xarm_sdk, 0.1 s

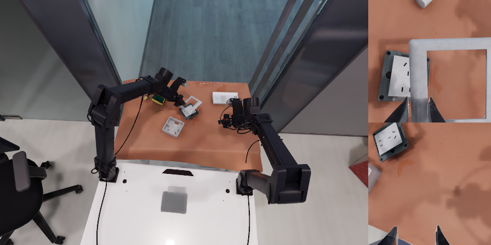R 271 -207 153, 38 41 -83, 25 -91 -33, 34. L 377 6 122, 12 -63 -77, -66 -63 41, 16. Camera -177 -40 979, 46 3 -89, 9 -100 1
right.set_servo_cartesian([270.6, -206.6, 152.7, -158.2, -26.9, 5.4])
right.set_gripper_position(341)
left.set_servo_cartesian([377.3, 6.3, 122.3, 152.0, -29.4, -31.4])
left.set_gripper_position(165)

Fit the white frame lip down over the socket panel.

right.set_servo_cartesian([262.1, -228.7, 133.7, -170.9, -25.6, 10.0])
right.set_gripper_position(344)
left.set_servo_cartesian([384.1, 6.9, 109.1, 163.3, -26.2, -40.2])
left.set_gripper_position(19)
